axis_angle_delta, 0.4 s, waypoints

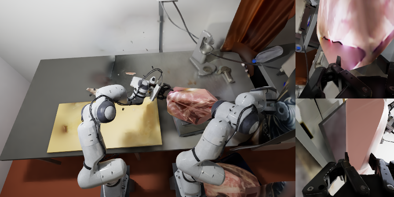R 423 -548 204, 24 90 -36, 10 34 93, 44. L 579 -193 174, -14 -89 -43, -43 45 -78, 76. Camera -90 0 1253, 51 0 -86, -5 -100 -3

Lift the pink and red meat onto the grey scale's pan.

right position: 0.2 0.2 -1.6; rotation: 0.84 -0.48 0.25 1.5; gripper: 0.8
left position: 0.2 -0.7 -0.9; rotation: -0.64 0.77 0.02 1.2; gripper: 3.6
